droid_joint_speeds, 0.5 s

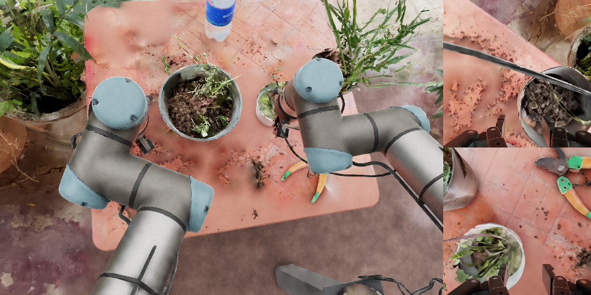R joints 93 -79 113 -131 -93 -68, 538 -162 127, 14 -5 -99, -93 33 -15, 47. L joints 61 -85 113 -124 -79 31, 537 210 167, 20 11 -97, 85 48 23, 49. Camera 285 94 893, 24 -12 -96, -16 -98 8

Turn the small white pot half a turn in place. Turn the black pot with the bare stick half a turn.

[-0.01, 0.08, 0.05, -0.13, 0.01, -0.01, 0.53, 0.02, 0.09, 0.06, -0.16, 0.00, 0.02, 0.53]
